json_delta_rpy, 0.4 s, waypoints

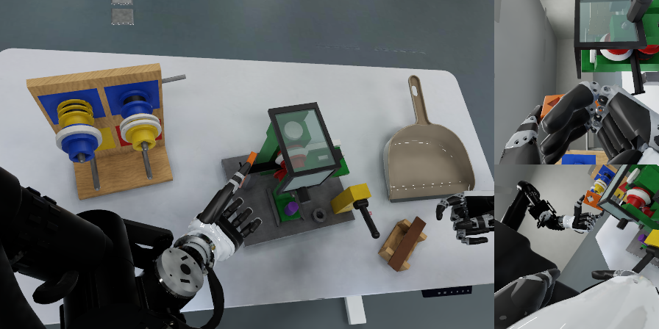R 280 -263 225, -6 100 0, 53 3 -85, 37, tips -34 95 198, -37 156 216, -44 110 161, -64 116 153, -85 122 146. L 360 89 212, 92 -39 4, 5 0 -100, 77, tips 37 86 191, 40 193 202, 46 120 151, 68 124 144, 89 128 137. Camera 146 195 762, 39 -19 -90, -7 -98 18

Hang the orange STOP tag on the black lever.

{"right": {"position": {"x": -0.2, "y": 0.2, "z": -0.2}, "rotation": {"roll": 0.0, "pitch": 0.1, "yaw": 0.0}, "grip": 0.38, "thumb": {"thumb_x": 0.0, "thumb_y": -0.2, "thumb_z": 0.1}, "index": {"index_x": 0.0, "index_y": 0.1, "index_z": 0.0}}, "left": {"position": {"x": -84.2, "y": -88.1, "z": -10.4}, "rotation": {"roll": -1.7, "pitch": 2.0, "yaw": -25.6}, "grip": 0.66, "thumb": {"thumb_x": -0.1, "thumb_y": -0.5, "thumb_z": -0.1}, "index": {"index_x": 0.0, "index_y": 0.1, "index_z": 0.0}}}
